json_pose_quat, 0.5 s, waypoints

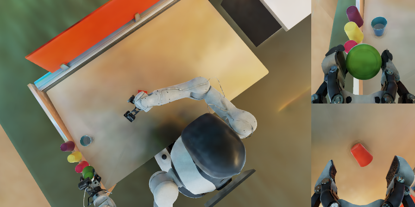R 452 123 193, 22 23 -95, 95 19 26, 100. L 263 615 250, 88 9 -47, -1 -98 -21, 65. Camera 252 102 1454, 10 -7 -99, -60 -80 0
{"right": {"position": [0.452, 0.123, 0.193], "rotation": [0.013, 0.616, 0.771, 0.159], "gripper": 0.100}, "left": {"position": [0.263, 0.615, 0.250], "rotation": [0.088, -0.855, 0.058, -0.508], "gripper": 0.065}}

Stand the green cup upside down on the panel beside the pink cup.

{"right": {"position": [0.448, 0.097, 0.149], "rotation": [0.143, 0.520, 0.834, 0.116], "gripper": 0.102}, "left": {"position": [0.245, 0.679, 0.219], "rotation": [0.024, -0.917, -0.030, -0.396], "gripper": 0.024}}
